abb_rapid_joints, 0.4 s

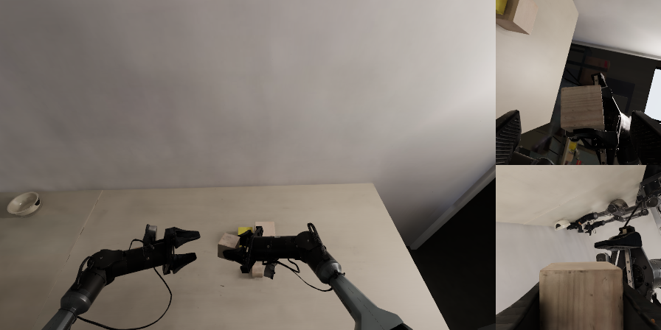R joints 23 84 -56 82 55 96, 271 -10 295, 16 93 -34, -89 28 35, 49. L joints -7 71 -45 -81 59 7, 268 97 313, 38 -87 -31, 25 -23 94, 86. Camera -42 -63 950, 70 0 -71, -1 -100 -1
T_ROB_R: MoveAbsJ [22.9,84.4,-56.3,81.8,55.1,95.7], vmax, fine, tool0;
T_ROB_R: g_MoveTo 49.1;
T_ROB_L: MoveAbsJ [-7.1,71.4,-45.1,-81.0,59.0,6.6], vmax, fine, tool0;
T_ROB_L: g_MoveTo 85.7;

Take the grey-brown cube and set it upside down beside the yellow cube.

T_ROB_R: MoveAbsJ [26.5,86.3,-57.6,88.1,51.3,95.3], vmax, fine, tool0;
T_ROB_R: g_MoveTo 5.6;
T_ROB_L: MoveAbsJ [-6.2,67.8,-44.8,-78.7,59.9,-2.3], vmax, fine, tool0;
T_ROB_L: g_MoveTo 85.4;
